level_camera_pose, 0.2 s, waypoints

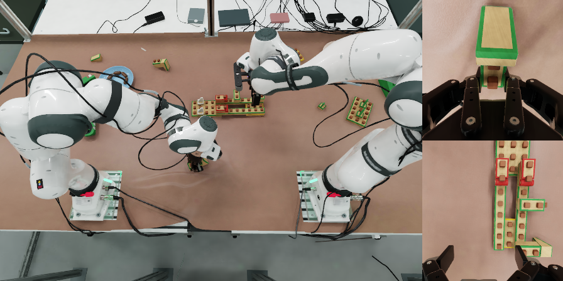R 170 895 627, 0 100 0, -2 0 100, 88. L -116 1057 358, -25 96 -12, 44 1 -90, 32. Camera 1087, -2 91 42, 100 2 0
R542724407500600500498500600088 L471764339475596488544501410032

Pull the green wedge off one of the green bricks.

L471749339476596488544500410000
